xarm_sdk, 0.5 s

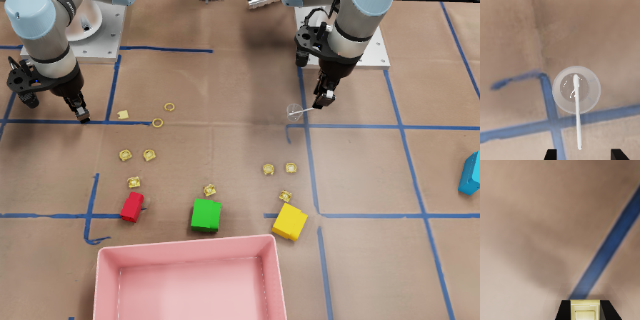R 302 -304 15, 0 0 -100, -86 -52 0, 21. L 294 255 85, -1 -8 -100, -98 19 0, 36. Camera 866 16 804, -49 6 -87, 2 100 6
right.set_servo_cartesian([302.0, -304.2, 14.7, 180.0, 0.0, -58.8])
right.set_gripper_position(199)
left.set_servo_cartesian([294.1, 255.2, 84.7, -179.9, -4.4, -100.8])
left.set_gripper_position(346)

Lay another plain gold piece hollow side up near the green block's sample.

right.set_servo_cartesian([301.6, -304.2, 34.2, 180.0, 0.0, -58.8])
right.set_gripper_position(118)
left.set_servo_cartesian([294.2, 255.1, 84.7, -179.9, -4.4, -100.8])
left.set_gripper_position(345)
